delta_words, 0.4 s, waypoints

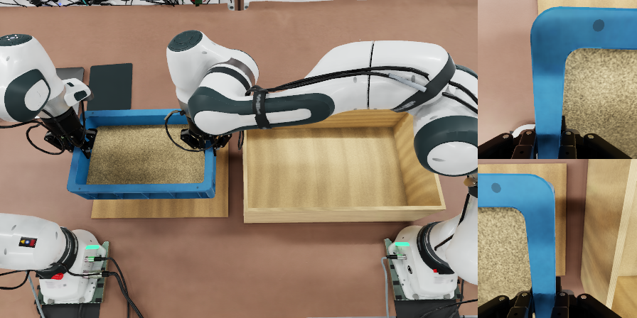R -86 828 335, 5 97 -25, 100 -5 2, 22. L -446 842 334, 2 95 -32, 100 0 4, 22. Camera 1033, -1 94 35, 100 1 0

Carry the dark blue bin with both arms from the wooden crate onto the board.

R left 16 down 76 away 18 cw 1 tipleft 3 close 22 L left 1 down 72 away 25 tipaway 3 cw 2 close 22
